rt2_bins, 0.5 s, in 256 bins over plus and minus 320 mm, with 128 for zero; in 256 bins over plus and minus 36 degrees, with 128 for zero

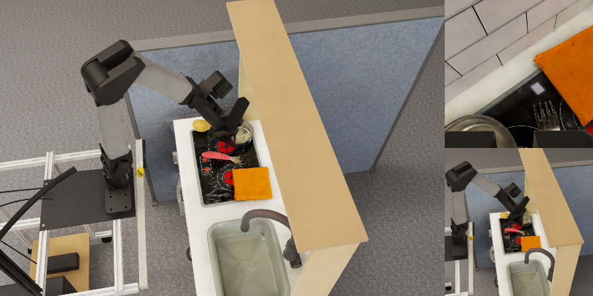R 339 77 89, 59 -32 -74, -57 -81 -11, 5. Camera 189 -686 1124, 9 58 -81, 99 -17 -1

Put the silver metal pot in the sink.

0 125 124 141 127 130 131 255
